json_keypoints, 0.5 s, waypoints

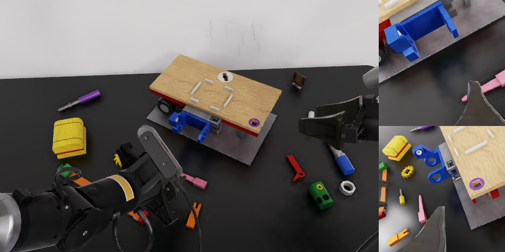R 352 -183 154, 46 77 -44, 66 -63 -40, 80. L 295 62 86, 61 -50 -61, -77 -56 -31, 35. Camera 14 19 567, 62 2 -78, -1 -100 -3
{"right": {"points": [296.5, -275.4, 207.5, 319.0, -151.7, 174.3, 385.2, -214.7, 134.4]}, "left": {"points": [221.7, 122.1, 158.9, 274.4, 46.1, 77.7, 316.4, 77.0, 94.5]}}

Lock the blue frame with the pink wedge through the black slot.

{"right": {"points": [296.3, -275.3, 207.4, 318.4, -151.2, 174.6, 385.3, -214.9, 134.2]}, "left": {"points": [222.2, 98.9, 187.1, 254.5, 41.7, 83.1, 302.0, 53.7, 105.1]}}
